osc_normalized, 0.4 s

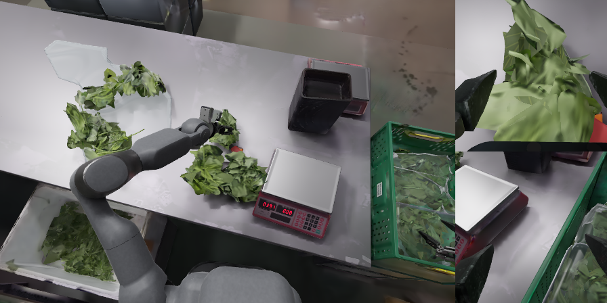R 300 -577 288, 70 39 -59, 48 -88 -2, 88. L 692 132 113, 60 -23 -77, -23 -97 11, 88. Camera 103 37 1076, 43 5 -90, 12 -99 0

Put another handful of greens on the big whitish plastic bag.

[0.000, 0.000, 0.000, 0.000, 0.000, 0.000, -1.00, 0.001, -0.007, -0.013, 0.000, 0.000, 0.000, -1.00]
